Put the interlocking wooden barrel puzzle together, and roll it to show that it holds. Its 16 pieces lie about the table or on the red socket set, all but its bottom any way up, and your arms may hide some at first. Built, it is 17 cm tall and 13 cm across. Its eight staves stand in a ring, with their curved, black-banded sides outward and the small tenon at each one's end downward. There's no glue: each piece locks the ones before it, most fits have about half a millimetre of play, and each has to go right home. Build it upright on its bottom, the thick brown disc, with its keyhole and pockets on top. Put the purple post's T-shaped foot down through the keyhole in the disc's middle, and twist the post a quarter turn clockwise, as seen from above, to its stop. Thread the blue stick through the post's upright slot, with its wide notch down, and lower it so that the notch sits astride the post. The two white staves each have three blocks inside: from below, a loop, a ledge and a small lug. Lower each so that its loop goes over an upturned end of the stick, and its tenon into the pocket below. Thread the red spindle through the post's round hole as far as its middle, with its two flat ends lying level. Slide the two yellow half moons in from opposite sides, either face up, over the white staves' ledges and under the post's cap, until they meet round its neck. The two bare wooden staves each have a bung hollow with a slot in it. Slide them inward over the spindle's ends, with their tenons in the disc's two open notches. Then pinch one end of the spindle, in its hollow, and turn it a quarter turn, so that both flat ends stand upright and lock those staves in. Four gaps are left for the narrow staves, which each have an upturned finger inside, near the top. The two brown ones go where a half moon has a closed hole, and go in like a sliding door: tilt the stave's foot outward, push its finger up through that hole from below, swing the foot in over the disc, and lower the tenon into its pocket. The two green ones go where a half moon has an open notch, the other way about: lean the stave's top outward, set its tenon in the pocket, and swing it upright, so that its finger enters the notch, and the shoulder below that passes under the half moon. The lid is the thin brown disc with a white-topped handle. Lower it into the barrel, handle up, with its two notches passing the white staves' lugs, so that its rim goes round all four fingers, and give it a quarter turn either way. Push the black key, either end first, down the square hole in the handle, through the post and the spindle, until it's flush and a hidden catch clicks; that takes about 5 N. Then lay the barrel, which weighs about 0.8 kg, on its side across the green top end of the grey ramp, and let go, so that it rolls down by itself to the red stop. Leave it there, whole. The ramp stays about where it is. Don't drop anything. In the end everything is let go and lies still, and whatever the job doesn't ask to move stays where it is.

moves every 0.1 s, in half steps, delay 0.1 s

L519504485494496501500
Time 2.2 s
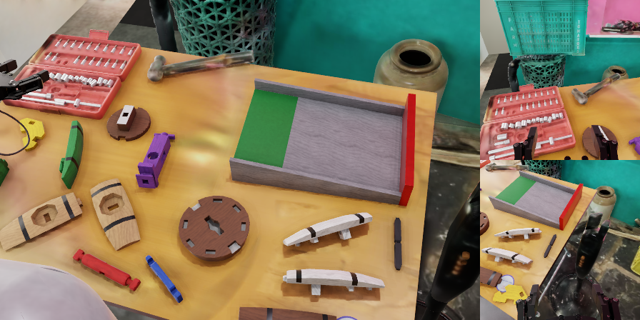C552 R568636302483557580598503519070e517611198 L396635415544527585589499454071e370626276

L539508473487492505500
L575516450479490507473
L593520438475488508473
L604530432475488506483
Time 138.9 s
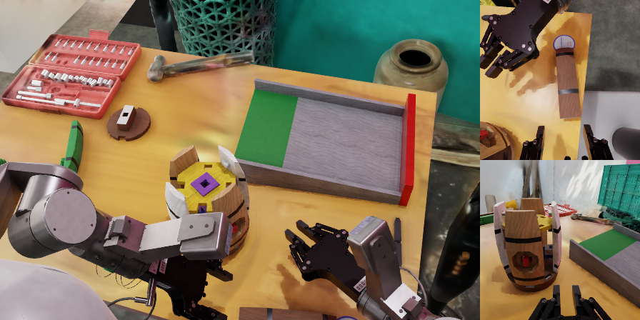C552 R508661344437517576577501564016e538617222 L484663317559580496488504401051e364594324

R544506525494502491500 L574520481495494513500
R533504519494502493500 L554516486498494511500
R514500509 L527510494499496506500
R505498503 L511500495
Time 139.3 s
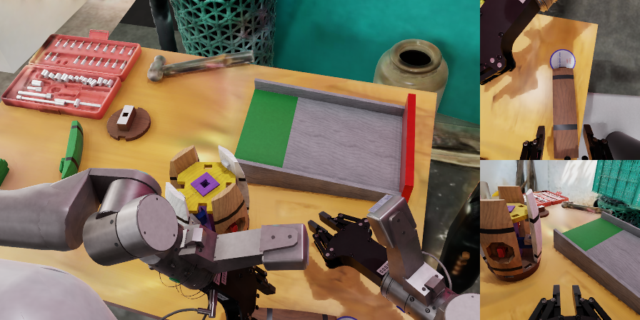C552 R516663349439524575578500563016e541617225 L497668314551586495491500400051e383602325

hold
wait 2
L512522499
L526544498
L521540493
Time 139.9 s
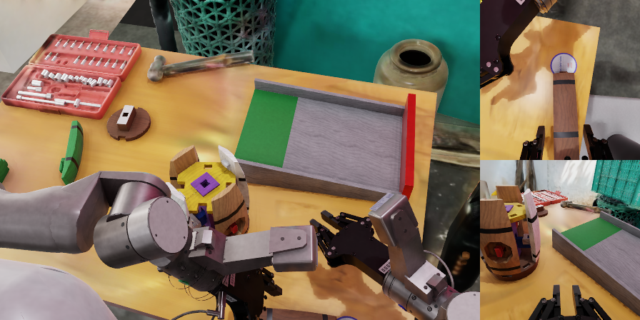C552 R516663349439524575578500563016e541617226 L499670314551586496492500400051e386603324

L511526495
L510518498e514492507
L510516498e514490509
L509514502
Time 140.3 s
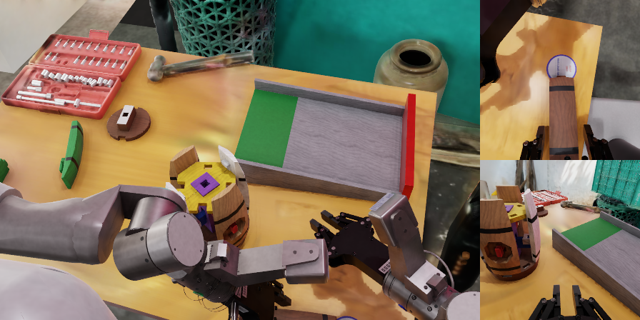C552 R516663349439524575578500563016e541617226 L502676313551586495492499400051e390604324

L510514500
L508512498
L507510496
L503506497500500500460
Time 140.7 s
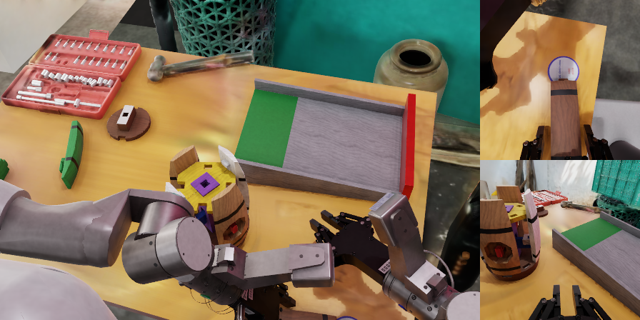C552 R516663349439524575578500563016e541617226 L504678313551586496492500400051e392603324

L502502498500500500460
L502500500500500500462
L502500500500500500464
L500500500500500500464
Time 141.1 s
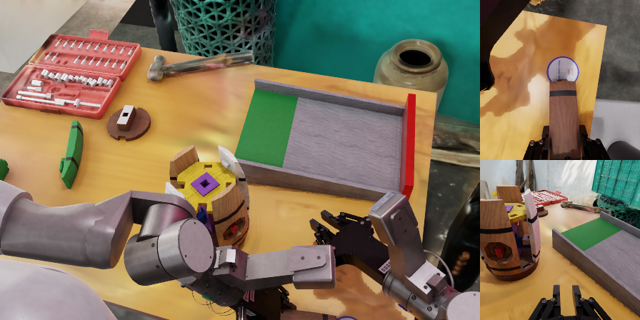C552 R516663349439524575578500563016e541617226 L504679313551586495492499400037e392604324

L500500500500500500464
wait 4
L500488500
L500478500
L502460500
L503450503
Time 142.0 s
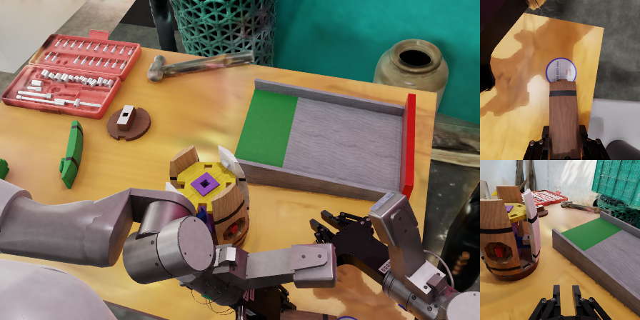C552 R516663349439524575578500563016e541617226 L504676313550586495492499400037e392603324

L496426511498496492490
L485408518495490489490e458480513
L468394542492474483490e429486504
L461386562488464476490
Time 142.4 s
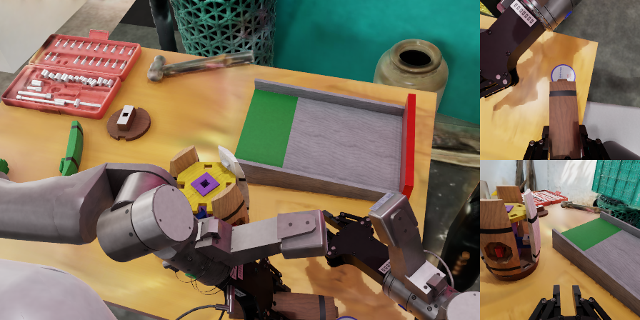C552 R516663349439524575578500563016e541617226 L501661315555583495499495400037e386601325

L461392581485456477490
L466398587483452479490
L471408601482448482490e461498488
L473418610478446484490e473488500
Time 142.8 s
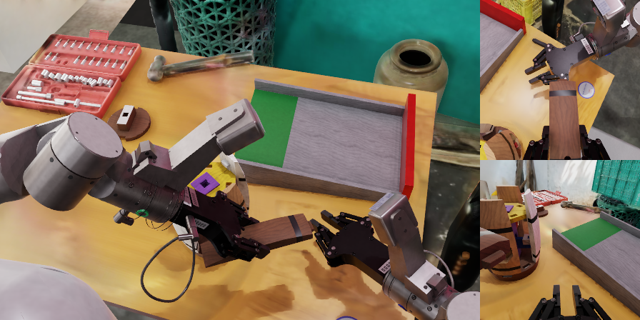C552 R516663349439524575578500563016e541617226 L494640331566575506529481406037e372602322

L473432627477442487490
L470444634474440485490
L469460636475440481490
L469470636481442478490
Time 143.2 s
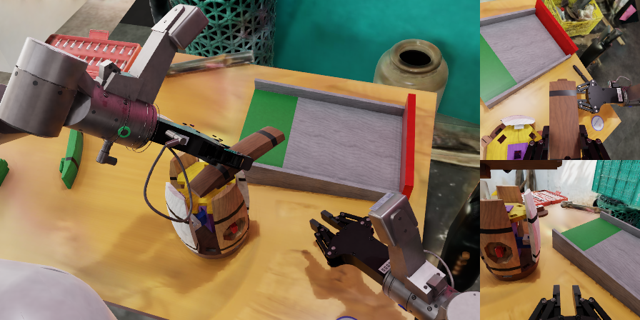C552 R516663349439524575578500563016e541617226 L488627356569569520561460431037e369601321

L468474634479444472490
L468470632476444466490
L465474618477448468490
L467478602477452470490
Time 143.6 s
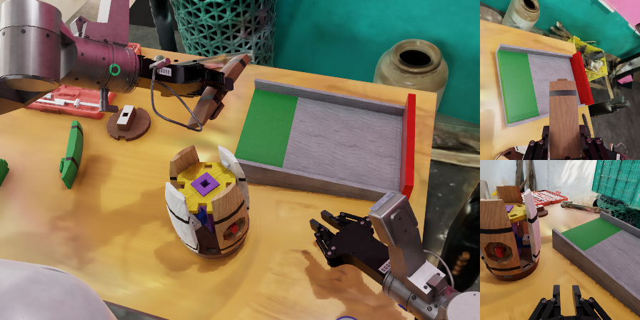C552 R516663349439524575578500563016e541617226 L482621383570560539571437468037e369604319

L473486574480464476490e520520489
L479492552484476483490e519518492
L491496525492488490490
L498498509
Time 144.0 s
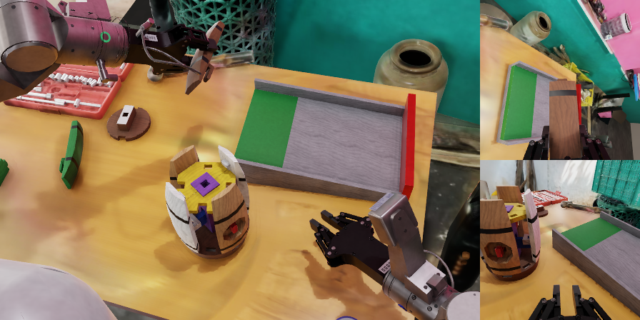C552 R516663349439524575578500563016e541617226 L477619397569555547565424492037e372607318

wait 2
L500496502
L500496502
hold
R491488506508492490500 L502502500514514507490
R482474512514484479500 L502506498528526516490
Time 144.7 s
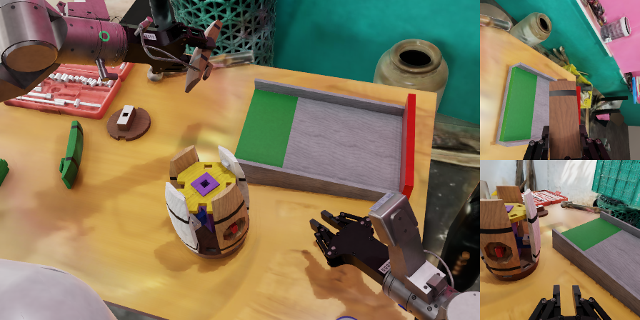C552 R516663349439525575577498564016e541617226 L477619397570554547565424490037e372606318

R468450523523472464511 L488520494543544527490
R459436530531464454511 L482528492555560535490
R456430532534462451508 L466538493556562541490
R456430532534462451500 L461540490556562539490
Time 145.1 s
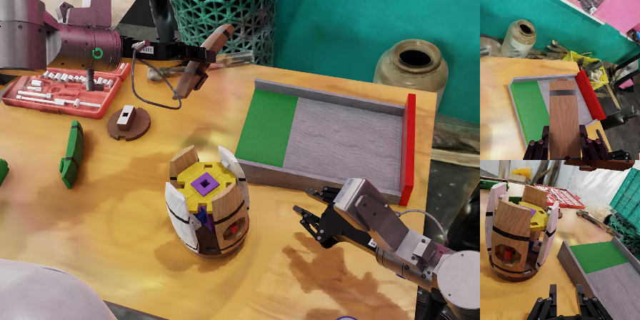C552 R510654353432531566557467575025e547615232 L476622395575552540565449443037e364600320

R456430532532460452500 L470528492559562536490
R456428532534460451500 L478520493561562536490
R456428534534462451500 L486508493563562533490
R456428534534462451500 L488506494563562533490e492454518
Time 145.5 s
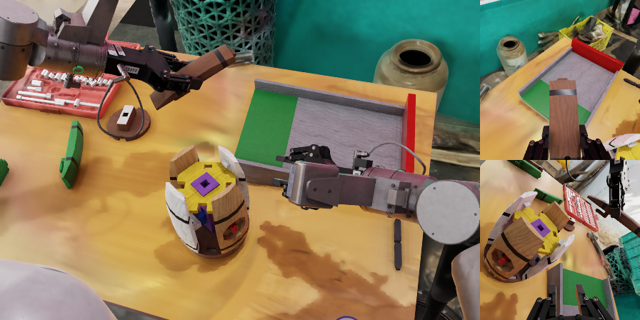C552 R500640359428545553512433573026e553612245 L471627393577557527529506404037e356587324

R456426534534460451500 L489506498560562532490e500460516
R456426534534462451500e504484583 L494504499560562530490
R454424535535462453500e501478588 L490504502562562531490
R452424533535460453500 L492502502562564531490
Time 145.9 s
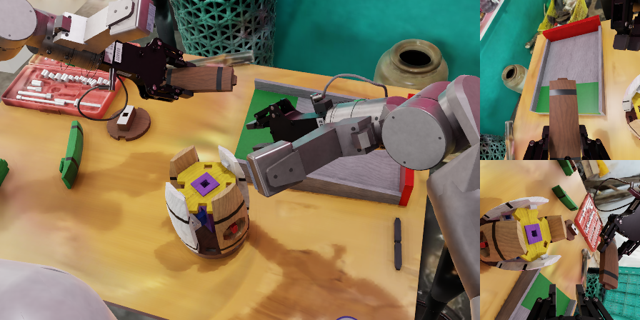C552 R492629365432558546471422556026e555609258 L470628392575563520484546413037e356579327

R454426535534460451500 L494500501560564532490
R453424535535460453500 L494500501560562530490
R456430532532466458500e507436585 L494500501560566530490
R463440529528470461500e510430572 L494500499558566530490
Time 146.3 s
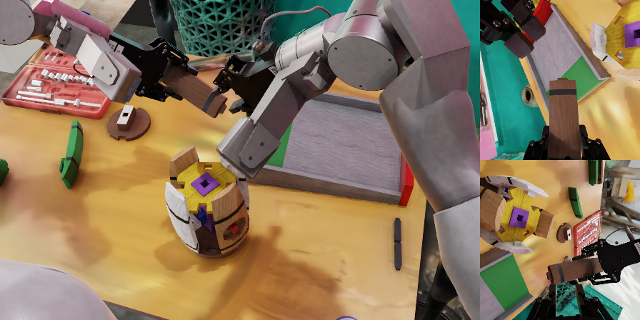C552 R483615370442569543433429524026e553602276 L468629391568572516438568461037e359572331

R480458521522478469500 L495498497556568529490e519484512
R483466516514484480500 L496500493553572527490e521488512
R492486508506492490500e513462520 L499498494549572526490
R497494505e522460505 L496498493549572528490
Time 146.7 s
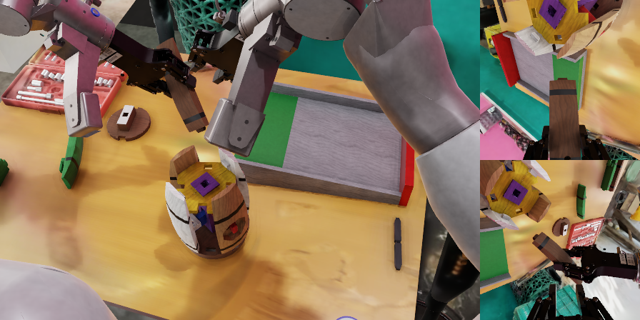C552 R478608374449574544419441505026e554593286 L467630390559579514421554528037e363568333

R507502503 L499498494549574528490
L500498492545574529490
L501498494546574531490
Re516472500 L499498494546574531490
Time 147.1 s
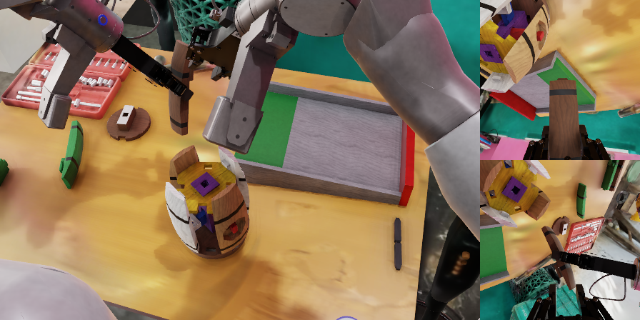C552 R478607374450574545418442504026e557588287 L466631389549586515444518581037e368561336

Re518468500 L498498492544576533490
R506500501 L496498493545576535490
L495498495538568533490
L492498493531560530490
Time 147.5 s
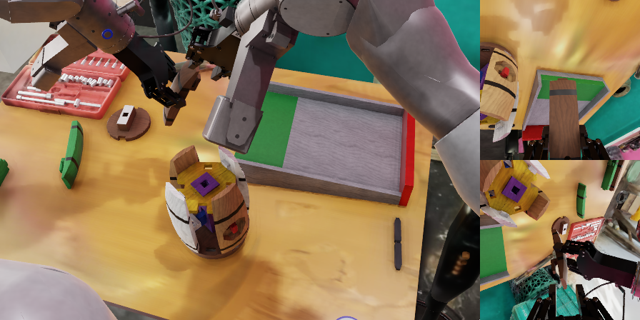C552 R478607374450574545418442504026e559584286 L465631388537591520496480598037e375549338

Re508484500 L493498497523544521490
Re510480500 L495498497516532515490
L496500499508516508490
Le512482497
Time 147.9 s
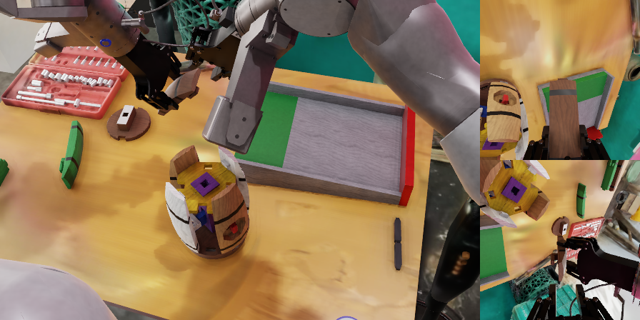C552 R478607374450574545418442504026e560583286 L464631388531592524527467590037e379541337

Le508486498
hold
hold
hold
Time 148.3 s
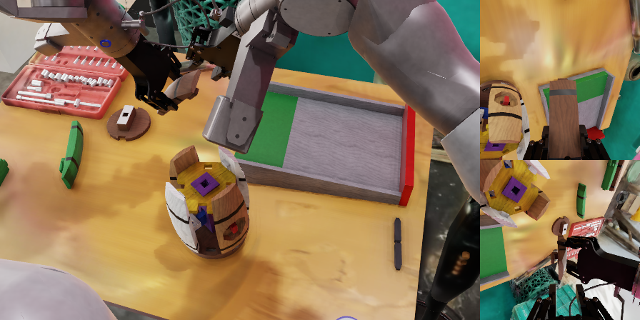C552 R478607374450574545418442504026e560583287 L464631388530592524528467590037e380539337

hold
R486526511
R472552523
R472554521
R477540515
R484526512
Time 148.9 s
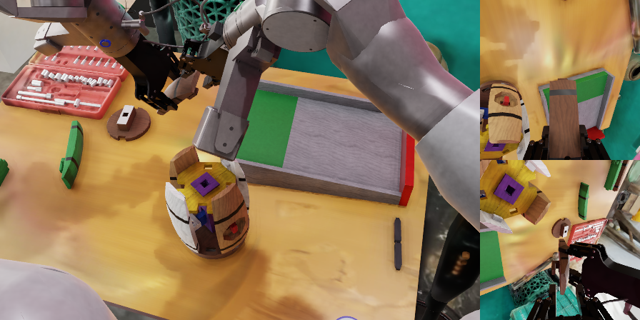C552 R474614378450574545418442504026e556585289 L464631388530592524529467590037e380539337

R488524509
R493516506
R497512503
R498508502498502500474
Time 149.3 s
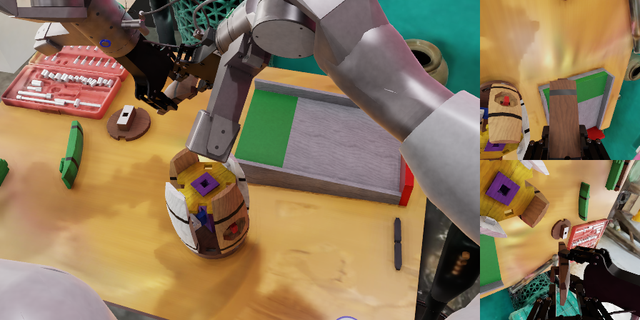C552 R472617380450574545419442504026e554587290 L464631388530592524529467590037e380539337

R500508502498502500474
R500506500500500500486
R498504498500500500491
R498502498500500500491
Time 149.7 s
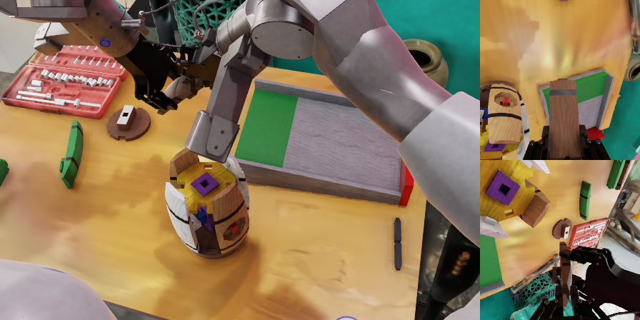C552 R472618380450574545419442505010e554587290 L464631388530592524529467590037e380539337

R498502498500500500491
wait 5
L500500500500500500515
L500500500500500500515
L498490498500500500513
L493480495e500474492
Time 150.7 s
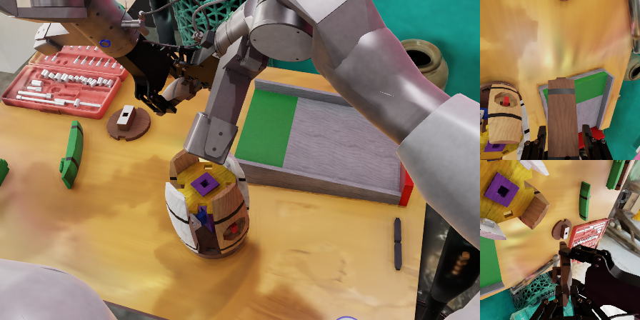C552 R472618380450574545419442505010e554587290 L464630387530592524529467590049e380539337

L488464492e493462487
L480456494
L480454492495494487500
L478454493490486474500
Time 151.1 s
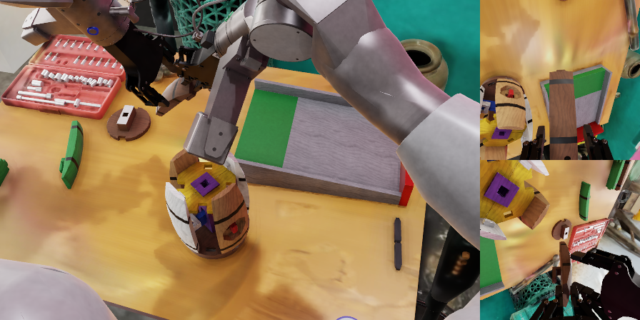C552 R472618380450574545419442505010e554587290 L463623385532592523528467590051e376534334

L479470497482478457500
L487486497477474442500
L479500499474470438500
L479502497472470439500
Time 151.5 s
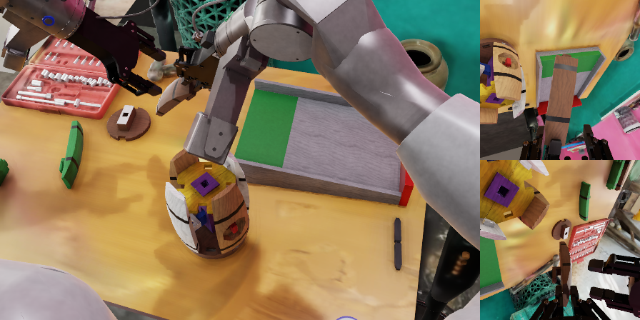C552 R472618380450574545419442505010e554587290 L460617384559579519503475597051e359541330

L481502498472468439500
L479504499470466439500
L479512497467458444500
L477518499464452449500
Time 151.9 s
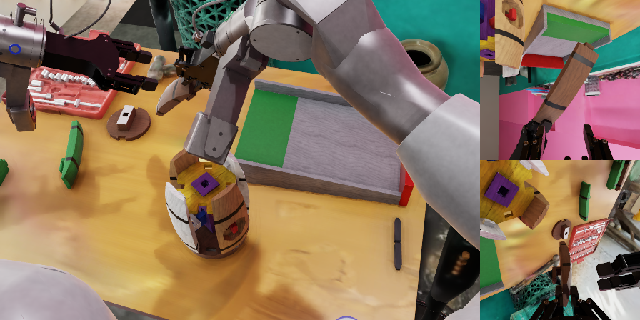C552 R472618380450574545419442505010e554587290 L457615385584549524472501596051e344555322

L480522492459448452500
L478528495455444455500
L481530490454444457500
L483530489454444459500
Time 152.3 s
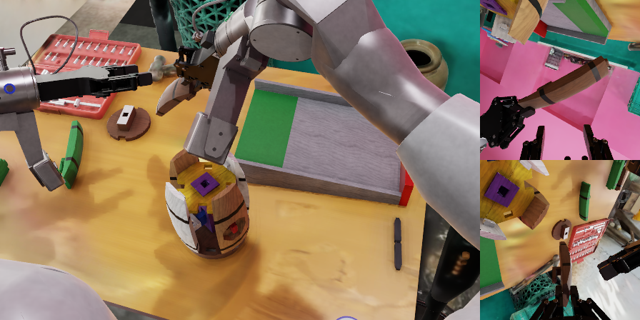C552 R472618380450574545419442505010e554587290 L453619386582527551443548567051e337566314

L485528489452446459500e494546481
L485530489449446462500e499546488
L485534489444448468500
L491534488440452468500
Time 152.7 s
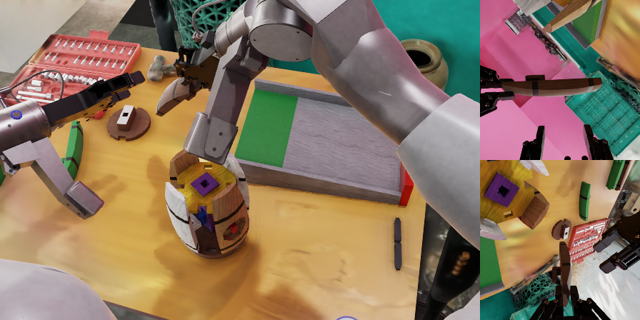C552 R472618380450574545419442505010e554587290 L449624386565529571441578523051e336573312

L492530492438454471500
L492530492437456473500
L492526493437456475500
L493526495437456475500
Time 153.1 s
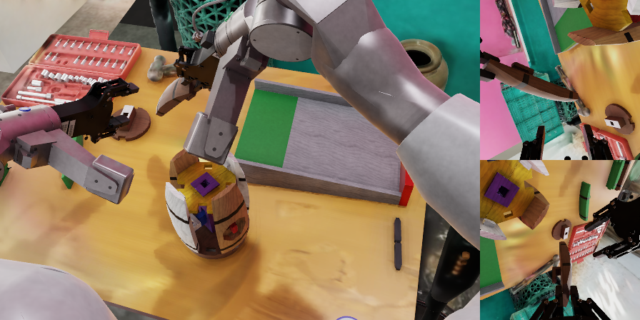C552 R472618380450574545419442505010e554587290 L445632384547552571461585463051e339578313

R503498497489514498491 L494526499437460473500
R505494497481528496491 L488532503434462472500
R499486494472546496491 L485536505436466471500e511534493
R500488490464560494491 L485542505436472469500e508534490
